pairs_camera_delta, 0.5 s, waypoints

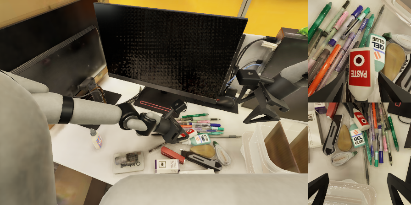R 271 24 459, -43 59 69, 12 -71 69, 78. L 111 116 583, 79 33 51, 35 44 -83, 46. Base. Camera 538, 0 -69 -72

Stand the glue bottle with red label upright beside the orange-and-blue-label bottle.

R: position x=+0 y=+0 z=+0 grip=+1 | L: position x=+14 y=+8 z=+10 rotation rx=+0.0 ry=+0.1 rz=+0.0 grip=+1 | base forward=+0 left=+0 turn_left=+0.0
